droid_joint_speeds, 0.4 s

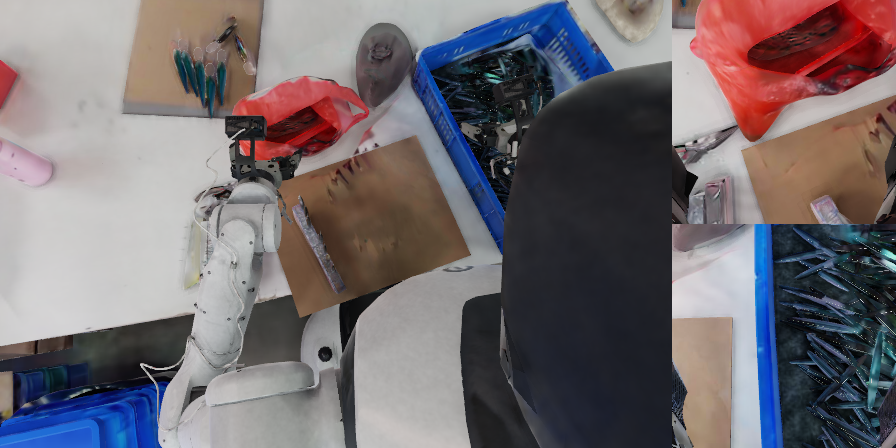R joints -90 -75 91 -127 -75 0 63, 456 -238 202, 81 13 -57, 16 -99 0, 120. L joints 89 -59 -81 -127 63 16 -57, 449 237 210, 79 -13 -60, -16 -99 1, 120. Camera 107 151 950, 22 -4 -98, -16 -99 0

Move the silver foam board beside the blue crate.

[0.00, 0.00, 0.00, 0.00, 0.00, 0.00, 0.00, 0.00, -0.45, -0.09, 0.25, 0.20, 0.17, 0.32, -0.71, 0.29]
